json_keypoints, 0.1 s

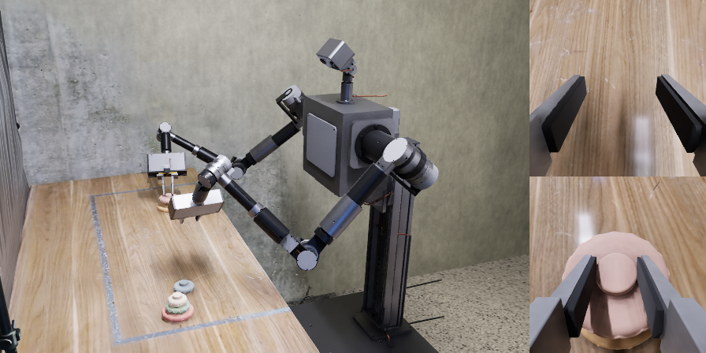R 631 -372 70, 12 70 -71, 98 -17 0, 24. L 634 51 135, 4 -71 -70, -100 -6 0, 44. Base. Head 0 46. Camera 931 1596 849, -32 -88 -34, -94 34 0
{"right": {"points": [616.4, -455.3, 154.4, 609.4, -368.0, 69.5, 652.7, -375.6, 69.5]}, "left": {"points": [629.0, 136.3, 220.0, 602.2, 49.4, 135.3, 666.3, 53.2, 135.6]}, "base": [0.0, 0.0, 0.000], "head": [0.000, 0.800]}

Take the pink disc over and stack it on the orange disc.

{"right": {"points": [615.3, -457.5, 151.5, 620.1, -372.2, 66.6, 639.8, -375.7, 66.5]}, "left": {"points": [629.1, 136.2, 220.1, 603.1, 49.6, 135.3, 665.5, 53.1, 135.6]}, "head": [0.000, 0.798]}
